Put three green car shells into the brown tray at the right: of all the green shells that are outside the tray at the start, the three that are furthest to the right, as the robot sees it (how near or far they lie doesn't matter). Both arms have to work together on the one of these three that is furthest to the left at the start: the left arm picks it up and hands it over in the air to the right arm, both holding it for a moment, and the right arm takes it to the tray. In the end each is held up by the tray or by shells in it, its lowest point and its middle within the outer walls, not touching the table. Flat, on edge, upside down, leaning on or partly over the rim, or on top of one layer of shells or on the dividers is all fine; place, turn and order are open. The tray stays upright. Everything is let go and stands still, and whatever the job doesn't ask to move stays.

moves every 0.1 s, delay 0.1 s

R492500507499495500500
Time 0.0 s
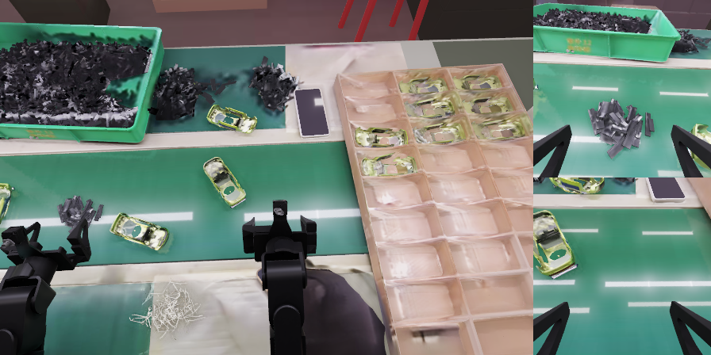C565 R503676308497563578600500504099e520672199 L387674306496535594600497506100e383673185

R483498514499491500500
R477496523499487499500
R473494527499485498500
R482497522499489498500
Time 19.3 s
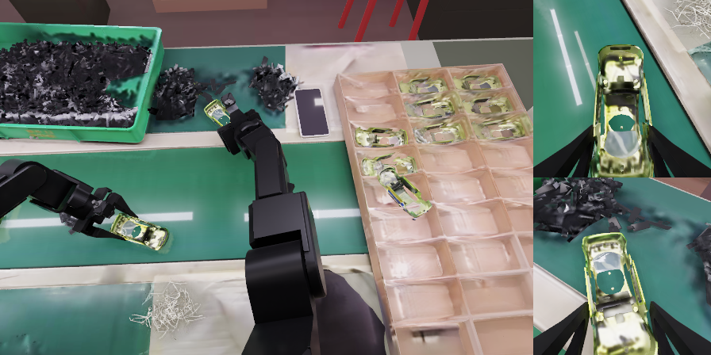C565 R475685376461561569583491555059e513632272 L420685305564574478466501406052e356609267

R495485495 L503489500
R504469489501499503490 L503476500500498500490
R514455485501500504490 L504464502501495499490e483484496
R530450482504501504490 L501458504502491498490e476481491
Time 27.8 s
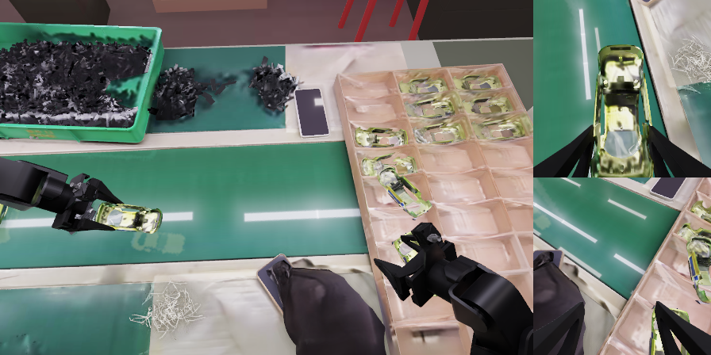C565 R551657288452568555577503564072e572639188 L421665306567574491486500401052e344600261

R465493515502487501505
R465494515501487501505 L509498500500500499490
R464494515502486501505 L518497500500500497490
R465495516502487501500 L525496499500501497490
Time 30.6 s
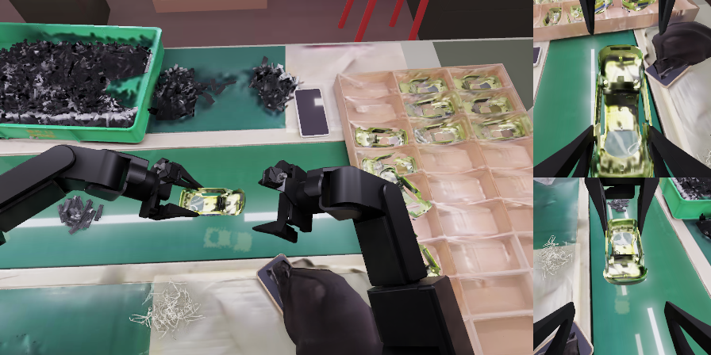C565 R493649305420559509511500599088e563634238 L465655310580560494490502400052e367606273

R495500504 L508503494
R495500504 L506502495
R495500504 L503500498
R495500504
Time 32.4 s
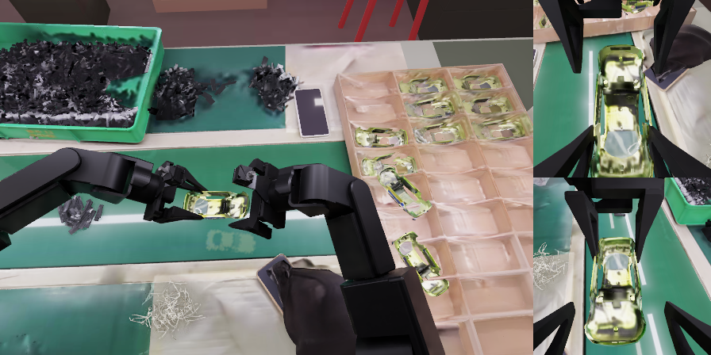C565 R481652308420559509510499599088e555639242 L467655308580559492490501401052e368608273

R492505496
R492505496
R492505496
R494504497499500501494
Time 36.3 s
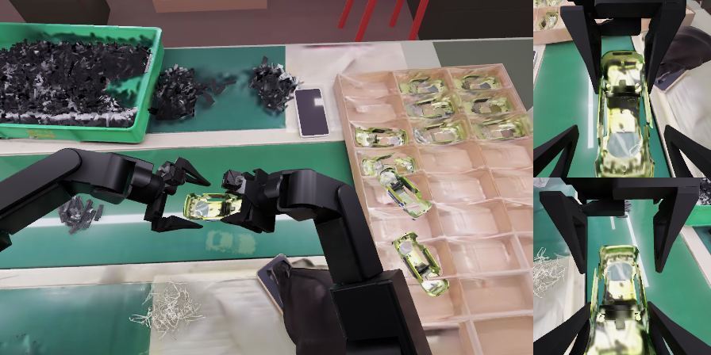C565 R477654307420559508510500599052e552642241 L468655308581558492490501401085e367608273

R513498500 L488498502
R526498499 L477494504
R539500500500503499490 L467492507500499501508
R548501501500507498490 L461488510500498501508
R544501499499507499490 L465486508501499500505
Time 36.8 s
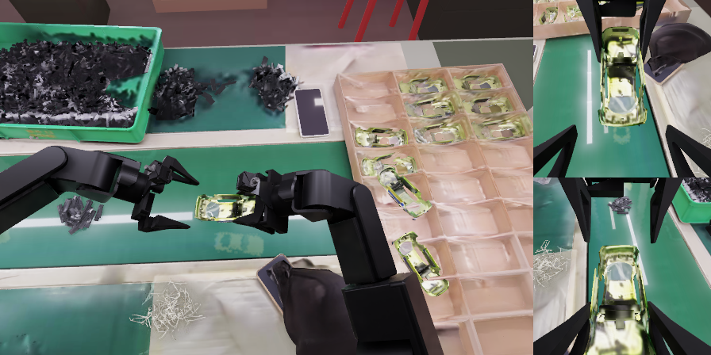C565 R485654306420559509510499599052e556640239 L460654309580559491489499401090e363607272

R541502497499509500490 L473489505501500500505
R542501499500512500490 L477491504501500500505
R543501497500512499490 L480492503
R541499496500512498490 L484493504
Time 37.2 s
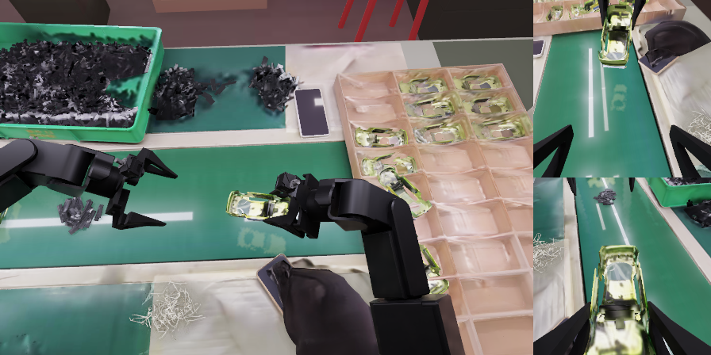C565 R500655306421558518523501597052e563639231 L451651310581559491489500401096e357604269

R541497497501512498490 L489494503
R539497496501511499490 L493495501
R540498497501512499490 L494495501
R541498497501512499490 L494496502
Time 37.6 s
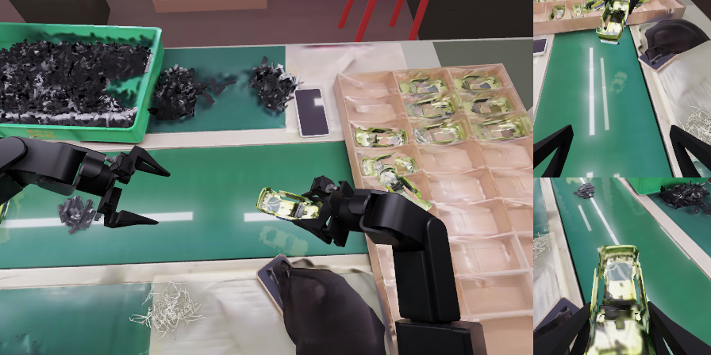C565 R516655306425558532541501591052e568638221 L448651310580559491490500401096e355603268

R540498496500512499490 L496496501
R542498497500512498490 L496496501
R543498497501512498490 L496496501
R542498497500512499490 L496496501
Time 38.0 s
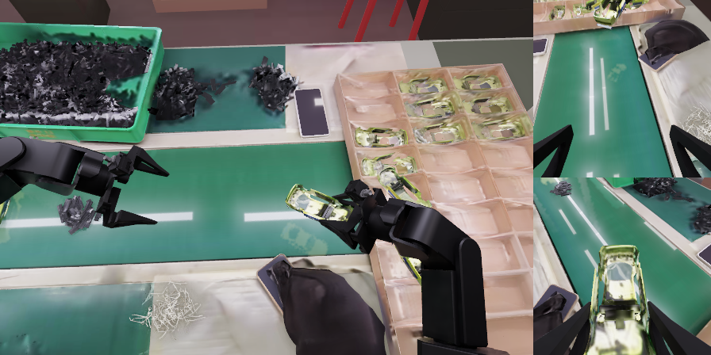C565 R530655305432558544554500584052e572637212 L448650310581559491489500401096e355603268

R542499497500513499490e510490481 L496496501
R544499497500513499490 L496496501
R543499495499512498490 L497497501
R543498497500513499490
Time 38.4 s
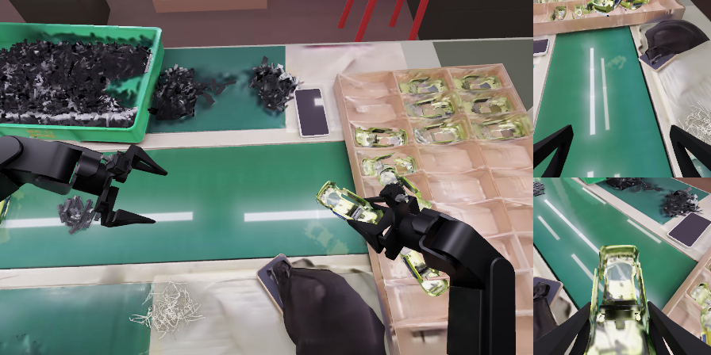C565 R545655305440558555568501574052e574635206 L447649310581559492490500401096e354602268

R543498497500512499490
R542499496499512499490
R544498497499513498490
R543498496500513498490
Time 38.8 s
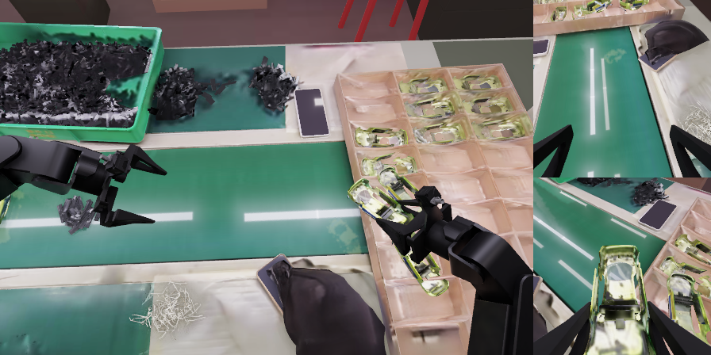C565 R557655305448558562577501563052e575634202 L447649310581558492490500401096e354602268

R542497496500512499490
R542497496500512499490
R545497497500513499490
R543497496500512499490
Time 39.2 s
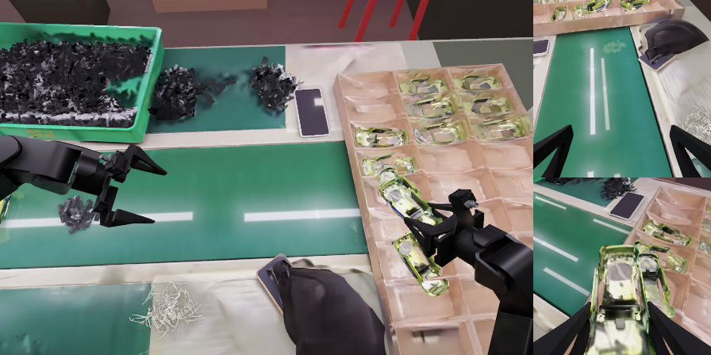C565 R574656304461558571588501548052e576633198 L447649310581558492490500401096e354602268

R543497496499512499490
R544497496500513499490
R543496496500512499490
R542499495500512499490
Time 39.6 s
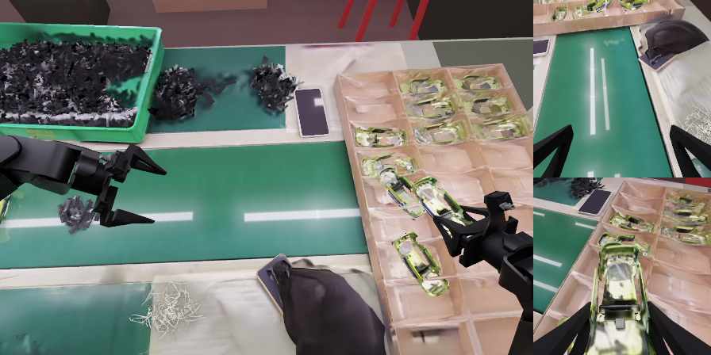C565 R588656304472558576594501533052e577632197 L447649310581558492490500401096e354602268

R544500495500513499490
R541499496500513500490
R535509497500513499490
R529518498500512499490
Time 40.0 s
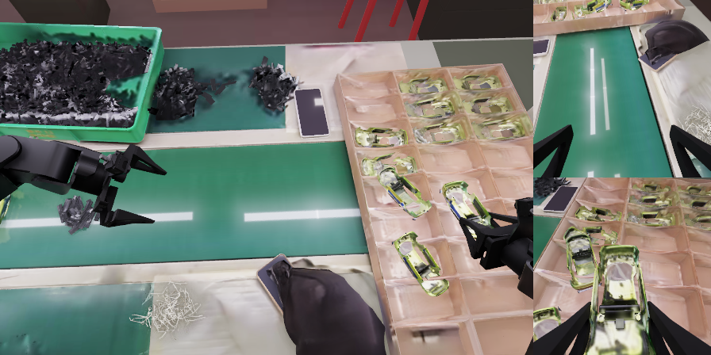C565 R603660303487560579599500516052e577632197 L447649310581558492490500401096e354602268

R522522499501511500490
R511527500501508501490
R502527502501505502490
R500520502
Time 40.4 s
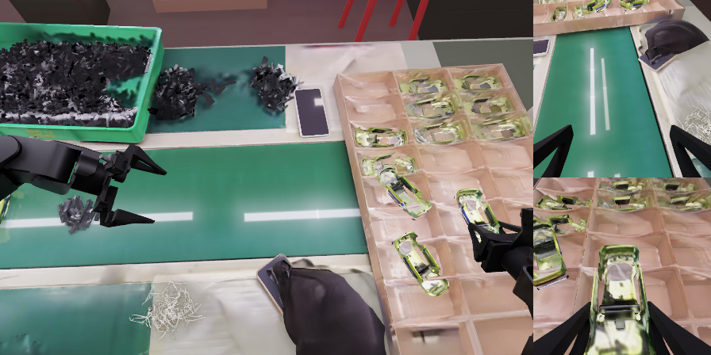C565 R609670302497559580600499504052e576634197 L447649310581558492490500401096e354602268

R500514503
R501506504
R500504503
R500503502499500500519
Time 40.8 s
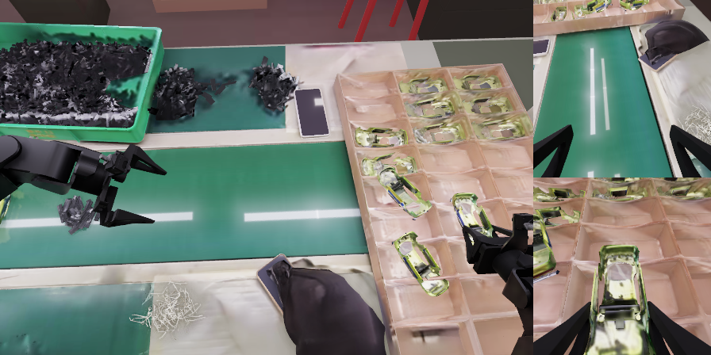C565 R609673302497558581600500504052e575635197 L447649310581558492490500401096e354602268

R499503502499500500519
R499502502500500500517
R499500503
R500500502
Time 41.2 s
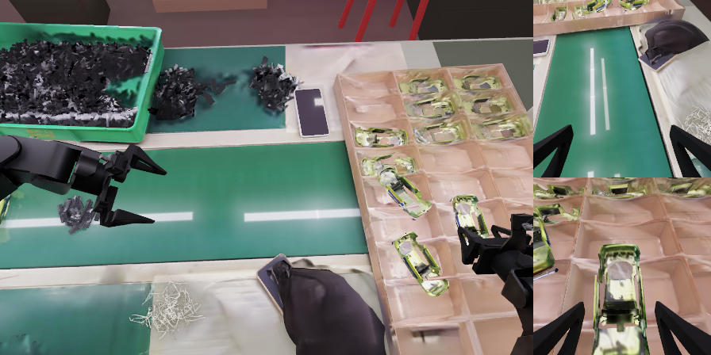C565 R609674302497559581600499504069e575635197 L447649310581558492490500401096e354602268

R499500502
R499500502
R499490501
R499481499
R499467499
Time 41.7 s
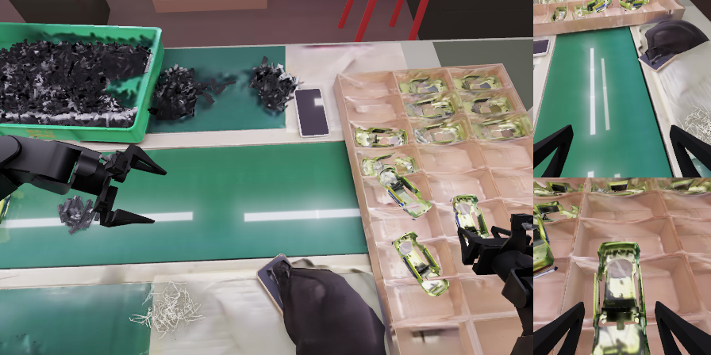C565 R609673302497560580600500503069e575635197 L447649310581558492490500401096e354602268

R501466496
R502469496
R504471497
R504475497501499498516
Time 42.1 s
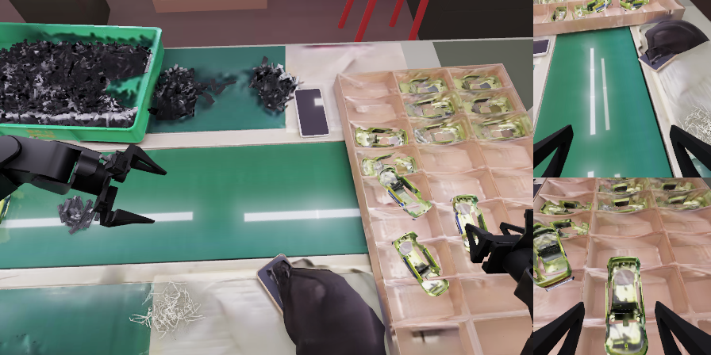C565 R608663301496559580600502503069e575635194 L447649310581558492490500401096e354602268

R503480497500499498516
R503483497500500498509
R502484499
R502485499
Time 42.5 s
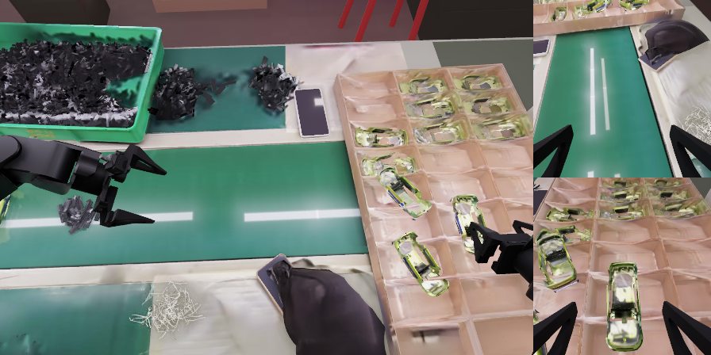C565 R608658300496559581600501504084e576634193 L447649310581558492490500401096e354602268

R503487499
R504486498500500498516
R504486498500500499516
R503488499501499498510
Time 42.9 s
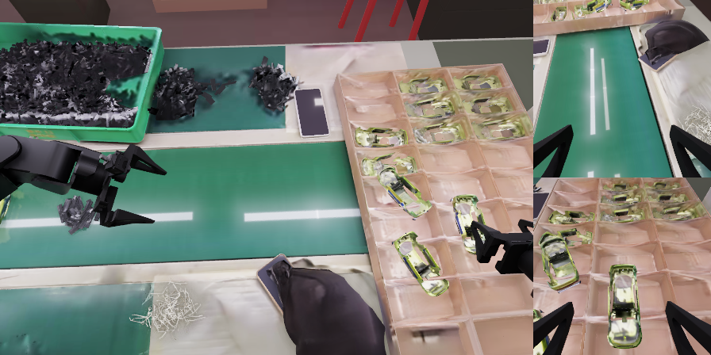C565 R608656299496559580600502504098e576633193 L447649310581558492490500401096e354602268

R503492499
R503494499
R503494499
R503494499
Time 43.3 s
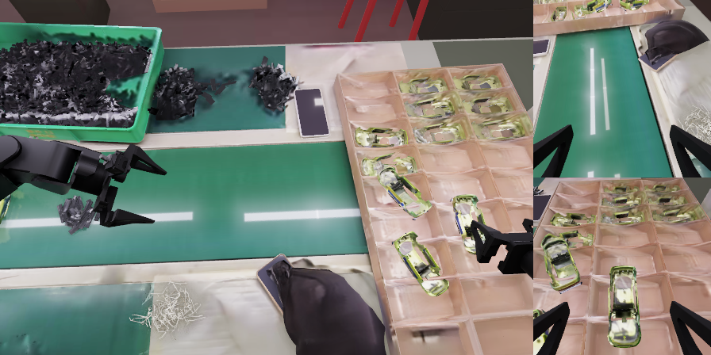C565 R609655299496559581600501504099e576633192 L447649310581558492490500401096e354602268

R503494499
R503494499
R503494499
R502495500
R501497500
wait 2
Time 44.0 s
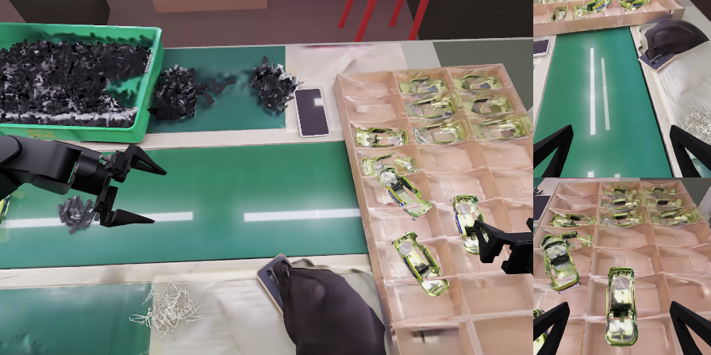C565 R609654299496559581600500504099e577632192 L447649310581558492490500401096e354602268

hold
hold
hold
hold
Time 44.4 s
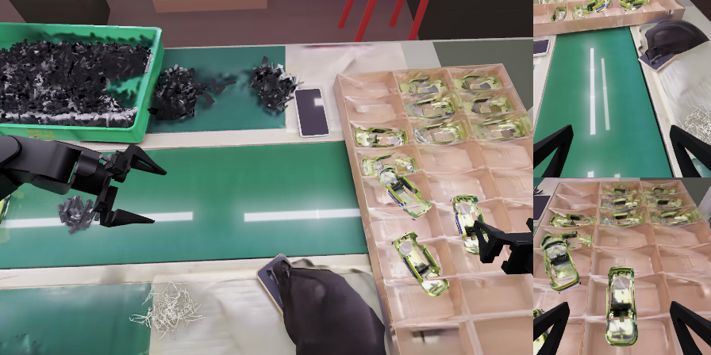C565 R609654299496559581600500504099e577632192 L447649310581558492490500401096e354602268

hold
hold
hold
hold
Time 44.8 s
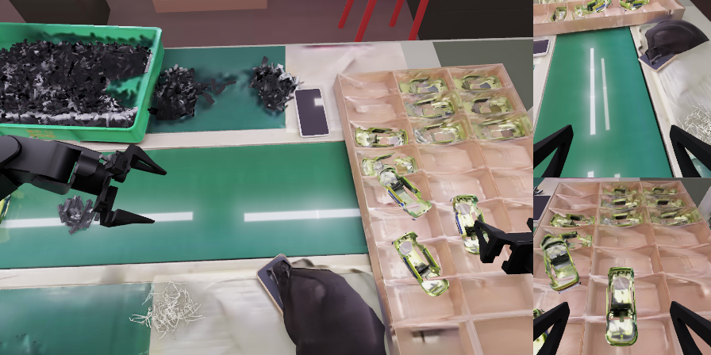C565 R609653299496559581600500504099e577632192 L447649310581558492490500401096e354602268

hold
hold
hold
hold
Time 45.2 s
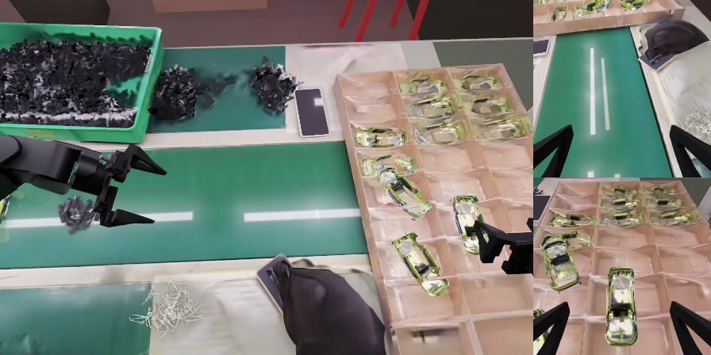C565 R609653299496559581600500504099e577632192 L447649310581558492490500401096e354602268

done
